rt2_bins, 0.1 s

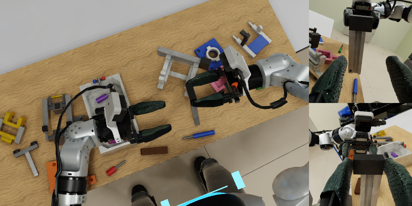R 258 -81 206, 13 99 -11, 93 -16 -33, 39. L 246 -7 168, -15 -99 6, -91 16 39, 50. Camera 85 78 951, 24 -10 -97, -38 -92 0

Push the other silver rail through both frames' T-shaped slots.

0 127 130 129 135 129 125 255 128 128 128 129 127 128 78
